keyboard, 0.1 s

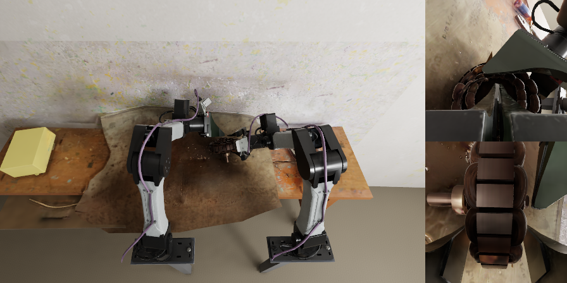R 63 788 531, -92 38 11, -19 -67 72, 66. L 21 739 551, 92 32 25, 40 -71 -57, 0. Camera 834, -2 82 57, 100 2 0

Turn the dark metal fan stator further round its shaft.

L> f1
